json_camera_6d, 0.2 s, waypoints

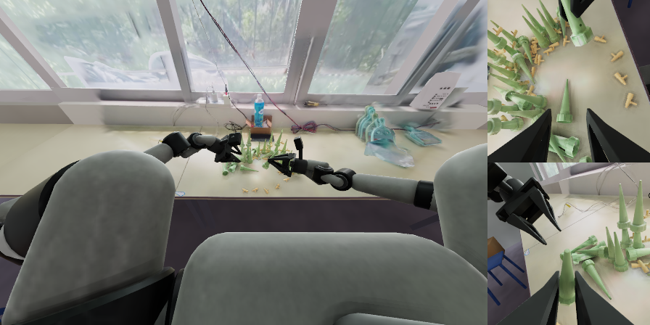R 113 -10 562, -91 -21 35, 41 -35 84, 15. L -22 -23 578, 74 37 56, -11 89 -44, 35. Base. Camera 531, 0 -70 -71
{"right": {"position": [0.113, -0.010, 0.562], "rotation": [0.054, -0.913, -0.404, 0.407, -0.350, 0.844], "gripper": 0.015}, "left": {"position": [-0.022, -0.023, 0.578], "rotation": [0.661, -0.268, -0.700, -0.108, 0.890, -0.443], "gripper": 0.035}, "base": [0.000, 0.000, 0.000]}

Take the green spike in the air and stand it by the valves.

{"right": {"position": [0.113, -0.001, 0.565], "rotation": [0.001, -0.907, -0.420, 0.422, -0.381, 0.823], "gripper": 0.010}, "left": {"position": [-0.030, -0.026, 0.588], "rotation": [0.678, -0.142, -0.721, -0.224, 0.895, -0.387], "gripper": 0.032}, "base": [0.000, 0.000, 0.000]}
